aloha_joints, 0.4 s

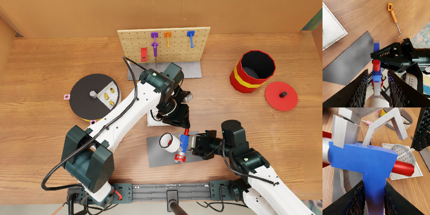R joints 19 53 14 -10 -37 -58, 185 -80 88, 32 74 -60, 93 -13 34, 28. L joints -37 109 90 -70 37 -10, 228 -47 159, -35 -49 -80, -34 -72 60, 35. Camera 68 26 801, 34 0 -94, -3 -100 -1
[-0.640, 1.902, 1.574, -1.230, 0.648, -0.172, 0.36, 0.334, 0.918, 0.251, -0.171, -0.639, -1.020, 0.29]

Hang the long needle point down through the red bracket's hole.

[-0.684, 1.926, 1.488, -1.159, 0.639, -0.237, 0.37, 0.334, 0.918, 0.251, -0.171, -0.639, -1.020, 0.00]
